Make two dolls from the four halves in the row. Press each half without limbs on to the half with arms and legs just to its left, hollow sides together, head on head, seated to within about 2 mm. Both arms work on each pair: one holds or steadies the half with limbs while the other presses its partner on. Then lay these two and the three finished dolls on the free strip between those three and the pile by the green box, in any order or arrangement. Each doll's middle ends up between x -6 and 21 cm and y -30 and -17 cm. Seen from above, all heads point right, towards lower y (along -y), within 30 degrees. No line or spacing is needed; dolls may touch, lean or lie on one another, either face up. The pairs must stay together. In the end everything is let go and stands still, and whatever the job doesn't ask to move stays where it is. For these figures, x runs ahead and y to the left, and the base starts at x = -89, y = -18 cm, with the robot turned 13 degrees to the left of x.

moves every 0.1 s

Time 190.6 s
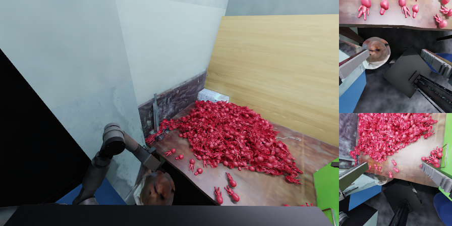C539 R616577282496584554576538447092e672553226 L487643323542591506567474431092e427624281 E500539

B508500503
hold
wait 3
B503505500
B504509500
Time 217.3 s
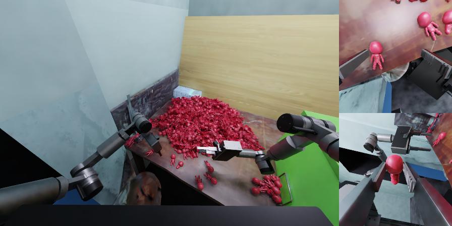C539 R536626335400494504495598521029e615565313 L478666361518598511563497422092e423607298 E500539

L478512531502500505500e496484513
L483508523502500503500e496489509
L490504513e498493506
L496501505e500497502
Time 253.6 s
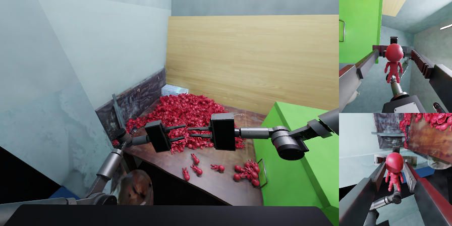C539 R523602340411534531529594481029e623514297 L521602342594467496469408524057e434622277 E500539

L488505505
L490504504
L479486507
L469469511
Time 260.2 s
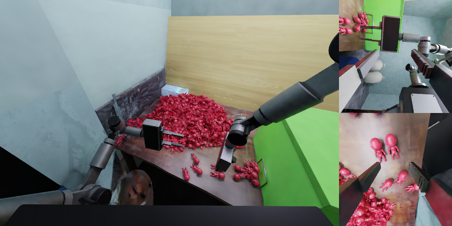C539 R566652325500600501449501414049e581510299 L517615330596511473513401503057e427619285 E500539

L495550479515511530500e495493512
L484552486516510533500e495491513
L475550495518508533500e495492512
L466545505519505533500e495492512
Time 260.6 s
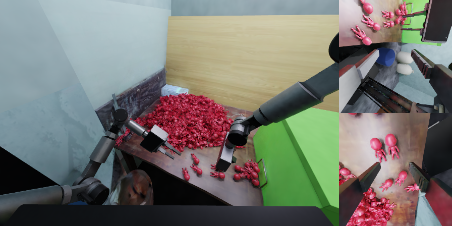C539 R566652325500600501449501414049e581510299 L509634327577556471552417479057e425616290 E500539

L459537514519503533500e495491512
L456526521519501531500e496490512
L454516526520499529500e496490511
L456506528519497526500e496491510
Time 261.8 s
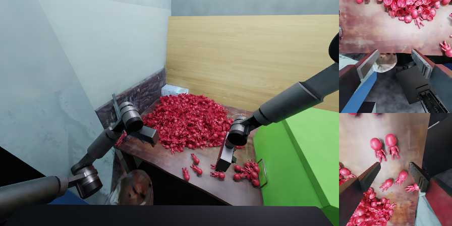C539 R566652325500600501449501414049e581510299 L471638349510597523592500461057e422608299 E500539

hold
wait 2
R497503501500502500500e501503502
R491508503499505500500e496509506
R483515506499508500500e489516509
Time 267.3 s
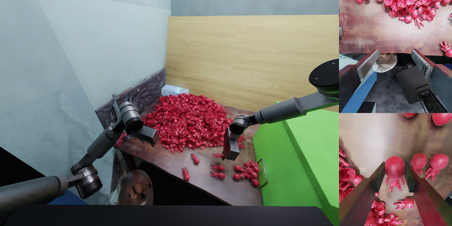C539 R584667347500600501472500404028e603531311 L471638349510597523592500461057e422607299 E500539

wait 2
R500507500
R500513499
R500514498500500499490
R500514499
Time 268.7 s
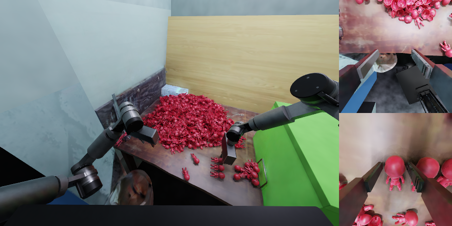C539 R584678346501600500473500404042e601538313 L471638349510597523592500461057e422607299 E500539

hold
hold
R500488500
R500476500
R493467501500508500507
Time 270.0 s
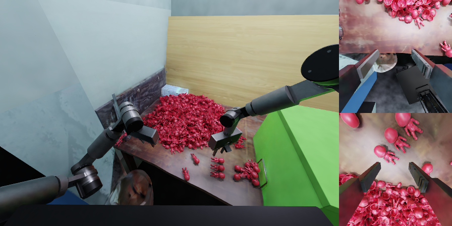C539 R573657346500600500405500467049e588521307 L471638349510597523592500461057e422607299 E500539

R499500500500505500500
hold
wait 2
R484508502e492510504
R447524503500499499500e473530509
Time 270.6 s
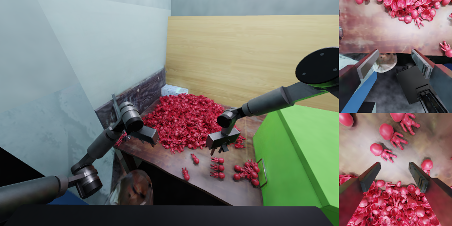C539 R567659347501600501405501470049e584524308 L471638349510597523592500461057e422607299 E500539

R418535497500499500500e460544510
R432529492e468536505
R469513494e485517502
R495503499
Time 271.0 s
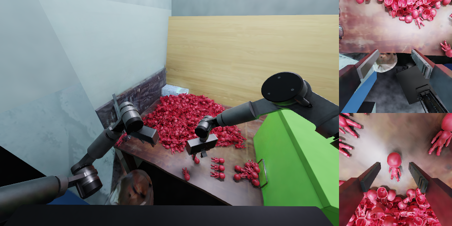C539 R544668345500600500405500469049e574536310 L471638349510597523592500461057e422607299 E500539

hold
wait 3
R500506500499501501500
R501512499
R501509499
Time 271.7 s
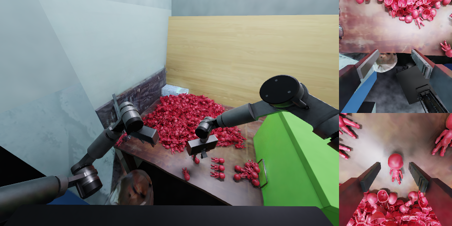C539 R545671345500600499405499470049e574538311 L471638349510597523592500461057e422607299 E500539

R500509500
R499513500
R500512499
R500512499
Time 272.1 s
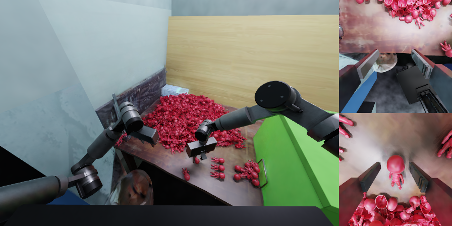C539 R545675345500600499405499470049e574542312 L471638349510597523592500461057e422607299 E500539

R500514500
R500510500
R499503500500501500460
R499501500500501500460
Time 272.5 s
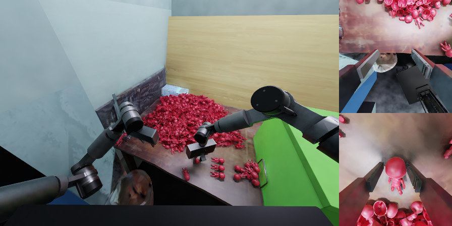C539 R545679345500600499404499471034e573545312 L471638349510597523592500461057e422607299 E500539

R500501500500500500461
R500500500500500500472
R500500500500500500472
R500500500500500500472
R500487500
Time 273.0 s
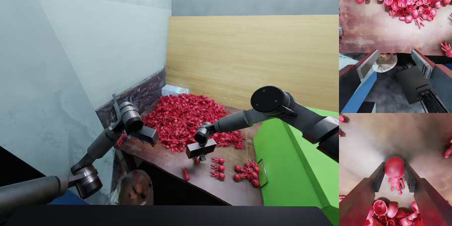C539 R545678345500600500404500471029e574543312 L471638349510597523592500461057e422607299 E500539

R500474500
R507467503501492500490
R514465505501484500490
R510479504500466500490
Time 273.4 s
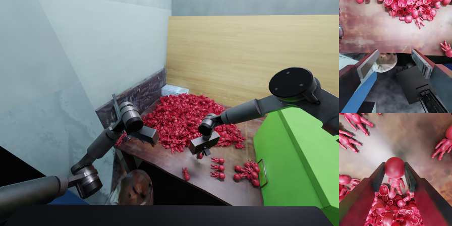C539 R548665346500600500413500451029e578534311 L471638349510597523592500461057e422607299 E500539

R503495502500451500490
R501501500500449500490
R500500500500448500490
R500500500500471500490
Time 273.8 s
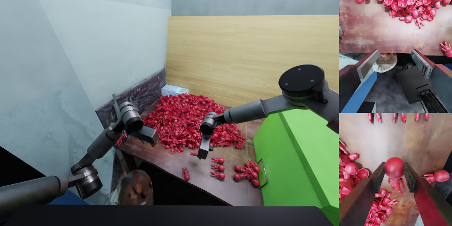C539 R549664347500600500467500406029e584536312 L471638349510597523592500461057e422607299 E500539

R501500500500495500490
hold
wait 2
R508501504e506501501
R528502514e518502502
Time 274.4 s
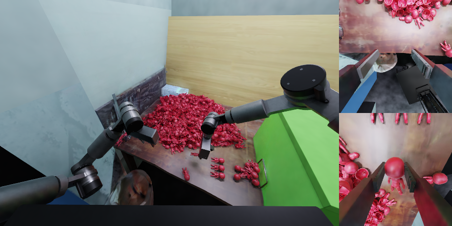C539 R553665349500600500470500405029e589536312 L471638349510597523592500461057e422607299 E500539

R553504523500499500490e532503503
R572505526e541504502
R576506521500500500490e542504500
R568505514e537504498
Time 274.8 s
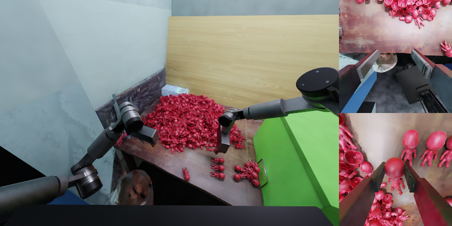C539 R583667358500600500472500404029e602538313 L471638349510597523592500461057e422607299 E500539

R544504507e524503498
R517502502e509501499
R503500501
hold
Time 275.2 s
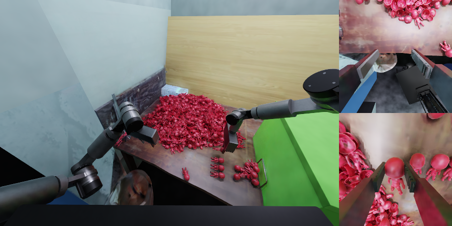C539 R588667358500600500471500404029e606539312 L471638349510597523592500461057e422607299 E500539

hold
hold
R500506499500499500490
R500512499
R500515499
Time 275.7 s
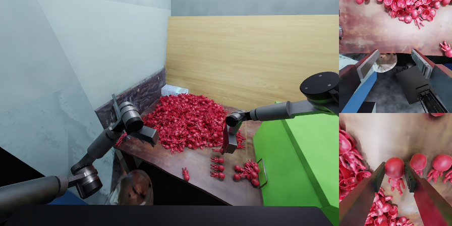C539 R588670358500600500471500404029e606541313 L471638349510597523592500461057e422607299 E500539

R500514499
R500508499
R500509500
R500512501
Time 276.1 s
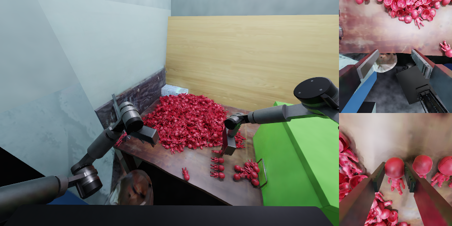C539 R588675358500600500471500404029e605544314 L471638349510597523592500461057e422607299 E500539

R500512500
R500506500500499500515
R500502500500499500515
R500500500500500500511
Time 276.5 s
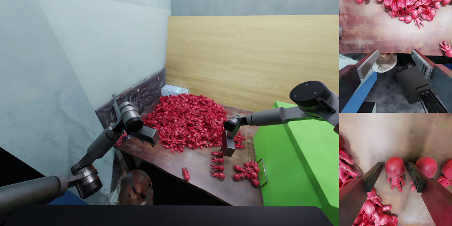C539 R588677358500600500472500404042e605546314 L471638349510597523592500461057e422607299 E500539

hold
hold
hold
R500488500
R500476500
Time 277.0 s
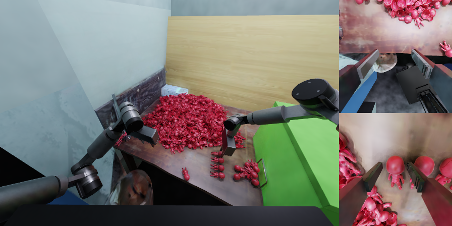C539 R588672358500600500473500404042e604541313 L471638349510597523592500461057e422607299 E500539

R494468497501508500507
R488464493501517500507
R478463488500518500500
R472466483500518500500
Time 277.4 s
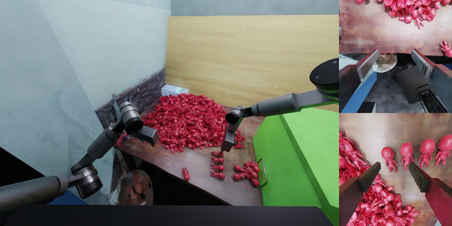C539 R581659354500600500451500413049e602530311 L471638349510597523592500461057e422607299 E500539

R482481490500533500500
R496494498500549500500
R501500500500553500500
R500500500500552500500
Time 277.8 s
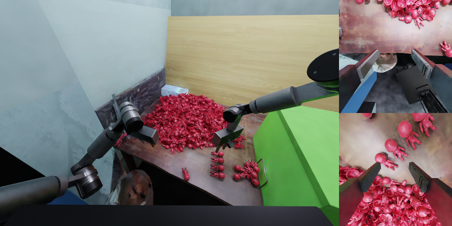C539 R578657351500600500403500477049e595524309 L471638349510597523592500461057e422607299 E500539

R499500500500529500500
R499500500500505500500
hold
hold
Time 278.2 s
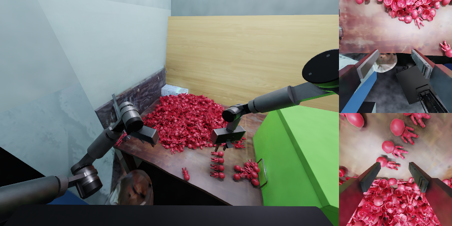C539 R578656351500600500402500481049e592524309 L471638349510597523592500461057e422607299 E500539

R499501499e498501500
R493505493499501499500e496504501
R485509486497501498500e495507503
R478513480496500498500e493511504
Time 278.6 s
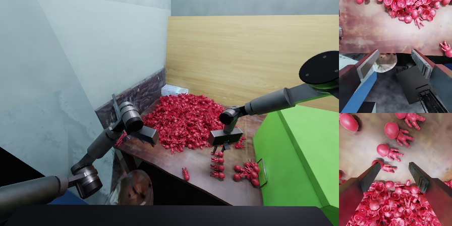C539 R574659348501600498401501483049e591526309 L471638349510597523592500461057e422607299 E500539

R472515476496499497500e491512504
R468515474497499497500e489514504
R464514473498500498500e489515504
R459513472e488516504
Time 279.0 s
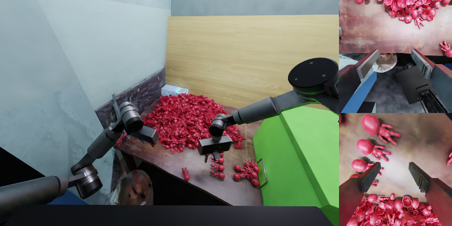C539 R559665337505600494401504484049e586532311 L471638349510597523592500461057e422607299 E500539

R457512473500499499500e487517503
R455509474501500499500e486518503
R455506477503501501500e487516502
R456504479503500503500e488514501
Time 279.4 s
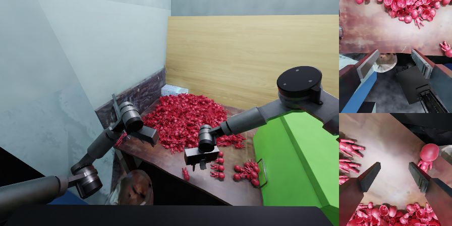C539 R540668327504600496401504485049e581538312 L471638349510597523592500461057e422607299 E500539

R460501482503500503500e490513501
R466499486503501503500e491511501
R475499490502501503500e494508500
R484499494e496505500
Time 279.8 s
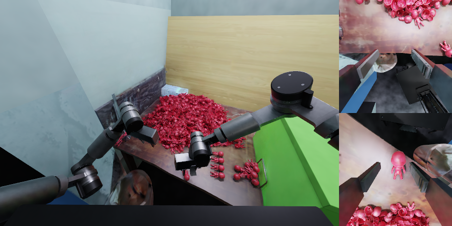C539 R527668321500600500401500486049e578542312 L471638349510597523592500461057e422607299 E500539

R494500497e498503500
hold
hold
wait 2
R500506500
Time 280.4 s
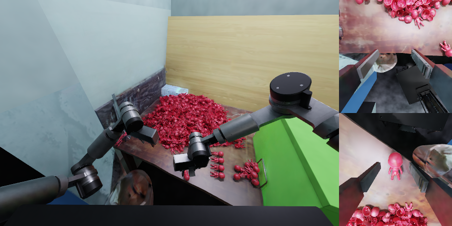C539 R526669321500600500401500486049e577543312 L471638349510597523592500461057e422607299 E500539

R499512500
R499510500
R499509500
R500513500
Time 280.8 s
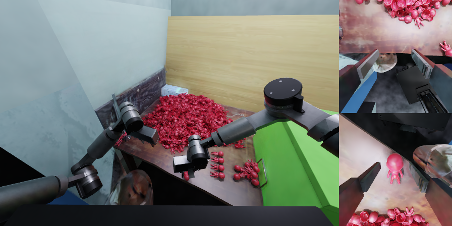C539 R526673321500600500401500486049e576547313 L471638349510597523592500461057e422607299 E500539

R500513499
R500512499
R500513500
R500510500
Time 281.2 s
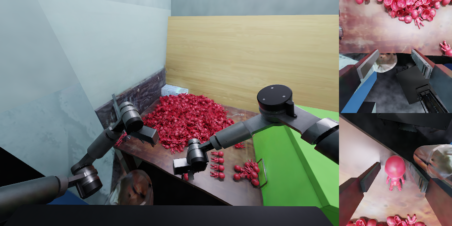C539 R526678321500600500401500486049e575551313 L471638349510597523592500461057e422607299 E500539

R500504499500499500460
R499500499500499500460
R500500500500500500461
R500500500500500500469
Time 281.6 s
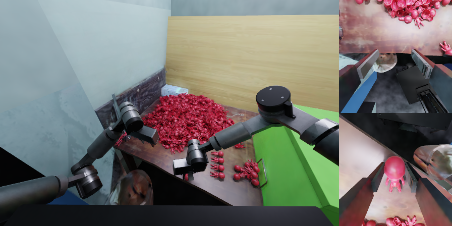C539 R526679321500600500401500486031e575551313 L471638349510597523592500461057e422607299 E500539

R500500500500500500469
R500500500500500500469
R500487500
R500474500
R507467500501492500490
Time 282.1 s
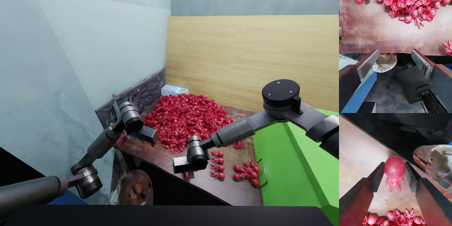C539 R526672320500600500401500483031e577546313 L471638349510597523592500461057e422607299 E500539

R514466499501484500490
R509480500500467500490
R503495501500451500490
R500500500500448500490
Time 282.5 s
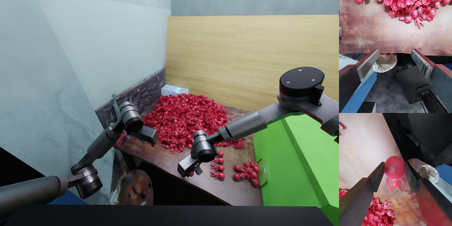C539 R529665320500600500427500432031e582540313 L471638349510597523592500461057e422607299 E500539

R500500500500448500490
R500500500500471500490
R500500500500494500490
hold
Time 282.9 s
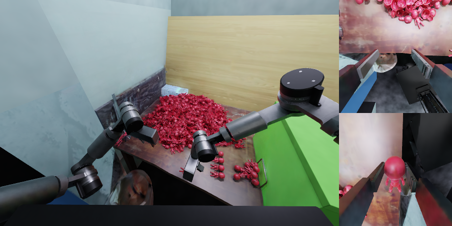C539 R529665320500600500456500410031e583541313 L471638349510597523592500461057e422607299 E500539

hold
R502501498499499500490e500498499
R509501492498495500490e499490498
R520501485497491500490e499479495
R530500481496490500490e498470492
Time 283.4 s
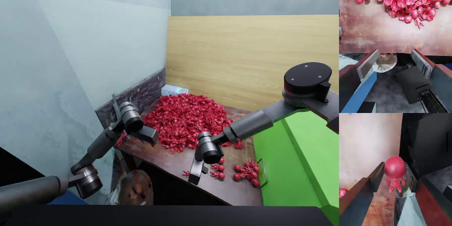C539 R535665315500600496464497407031e583535311 L471638349510597523592500461057e422607299 E500539

R541498481496490500490e498464489
R549495485497492500490e497461485
R551490491499495500490e497461483
R554485497501498500490e497461480
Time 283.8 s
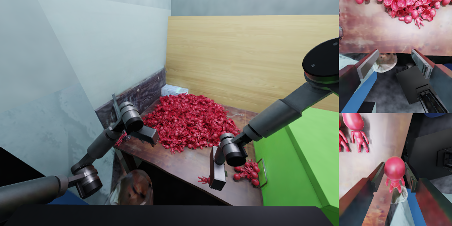C539 R556662309501600493475493404031e582519305 L471638349510597523592500461057e422607299 E500539

R551482503504500500490e497465479
R543482508505502500490e497471481
R534484510505502501490e497479485
R521489507504503501490e498487490
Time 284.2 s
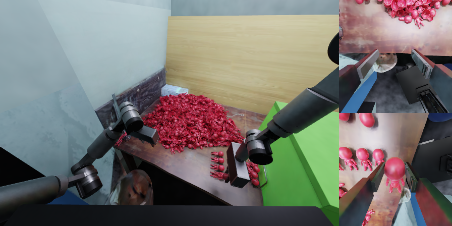C539 R573655312500600499473499404031e580508298 L471638349510597523592500461057e422607299 E500539

R508496503e499495496
hold
hold
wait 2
R499506500
